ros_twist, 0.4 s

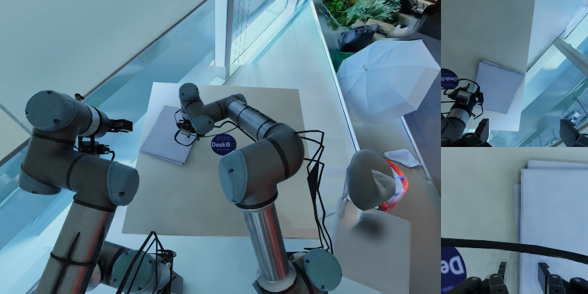R 593 139 31, 0 0 -100, 30 95 0, 43. L 367 349 424, 47 1 -89, -2 100 0, 88. Camera -83 45 1087, 50 -2 -86, -1 -100 2

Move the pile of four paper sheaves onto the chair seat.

right_twist: {linear: {x: 0.003, y: -0.004, z: -0.008}, angular: {x: 0.00, y: 0.00, z: 0.00}}
right_gripper: {position: 0.044}
left_twist: {linear: {x: 0.000, y: 0.000, z: 0.000}, angular: {x: 0.00, y: 0.00, z: 0.00}}
left_gripper: {position: 0.088}
